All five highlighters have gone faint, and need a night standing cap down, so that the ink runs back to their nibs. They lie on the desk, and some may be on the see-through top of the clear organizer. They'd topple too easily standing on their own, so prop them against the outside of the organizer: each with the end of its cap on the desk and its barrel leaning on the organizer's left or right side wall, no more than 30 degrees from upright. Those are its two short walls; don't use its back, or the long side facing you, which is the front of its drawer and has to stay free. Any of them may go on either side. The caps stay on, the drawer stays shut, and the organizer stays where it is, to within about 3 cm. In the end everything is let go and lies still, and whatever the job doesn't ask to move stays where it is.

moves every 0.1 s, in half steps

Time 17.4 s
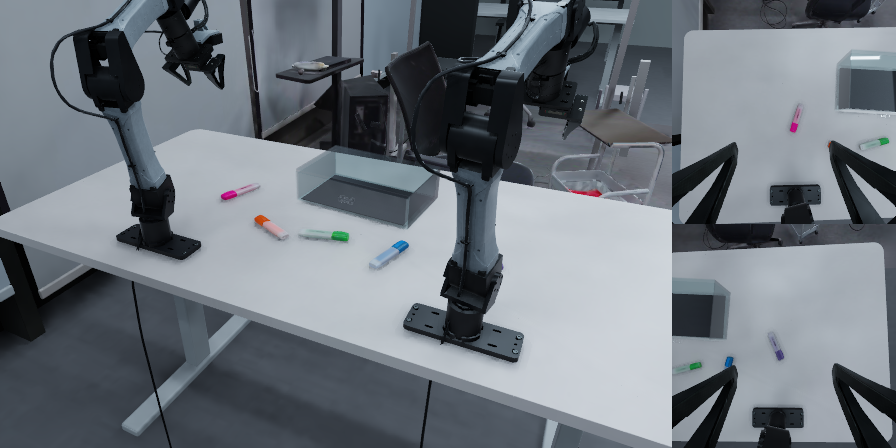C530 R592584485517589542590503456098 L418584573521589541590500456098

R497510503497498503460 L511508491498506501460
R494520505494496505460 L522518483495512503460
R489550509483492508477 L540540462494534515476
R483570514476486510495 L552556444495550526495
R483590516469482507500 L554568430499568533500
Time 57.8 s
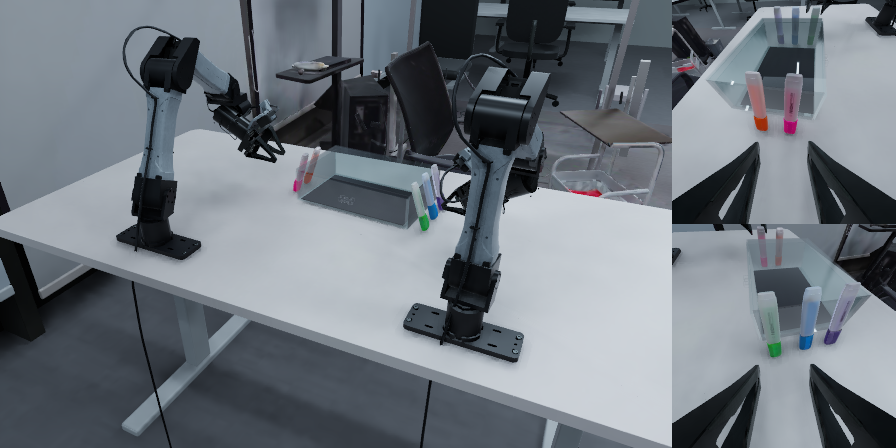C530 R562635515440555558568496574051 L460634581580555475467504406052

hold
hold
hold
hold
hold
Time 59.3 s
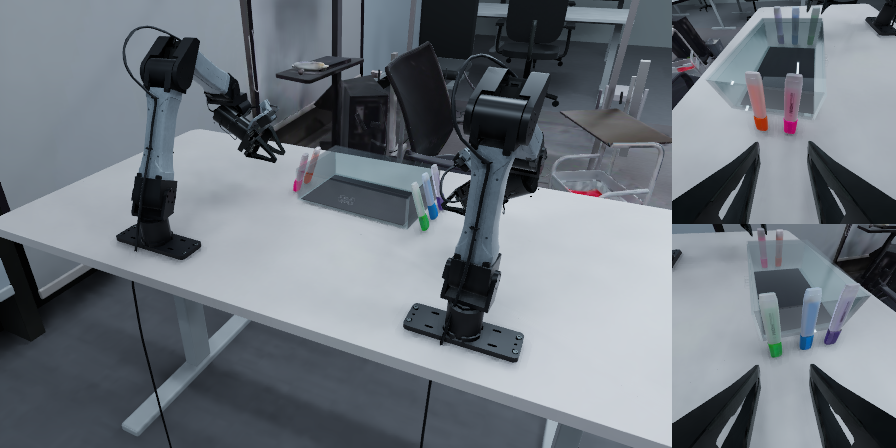C530 R562635514440554558568497573051 L460634581580555475467504406052

done
